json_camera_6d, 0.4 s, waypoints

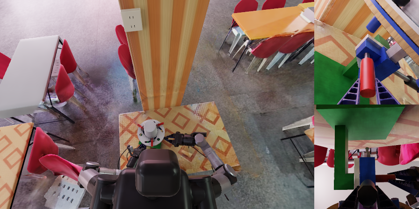R 77 282 1170, -83 8 55, -23 86 -46, 22. L -99 306 1161, 36 -74 57, 72 -17 -68, 21. Camera 1314, -2 -48 -88
{"right": {"position": [0.077, 0.282, 1.170], "rotation": [0.509, 0.512, 0.692, -0.231, 0.856, -0.463], "gripper": 0.022}, "left": {"position": [-0.099, 0.306, 1.161], "rotation": [-0.598, -0.648, -0.471, 0.717, -0.169, -0.676], "gripper": 0.021}}

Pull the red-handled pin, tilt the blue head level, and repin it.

{"right": {"position": [0.073, 0.270, 1.148], "rotation": [0.598, 0.496, 0.629, -0.225, 0.857, -0.463], "gripper": 0.011}, "left": {"position": [-0.099, 0.310, 1.168], "rotation": [-0.596, -0.651, -0.470, 0.717, -0.169, -0.676], "gripper": 0.013}}
